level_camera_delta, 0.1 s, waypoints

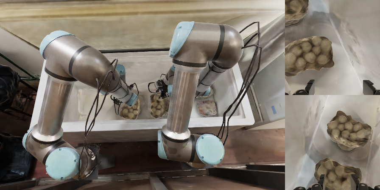R 105 1109 439, -28 95 -13, -32 4 95, 47. L -171 1126 403, -9 96 -26, -40 -27 -87, 83. Camera 1529, -1 93 36, 100 1 0

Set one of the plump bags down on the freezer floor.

R482526497498506499499 L494525506500496498501
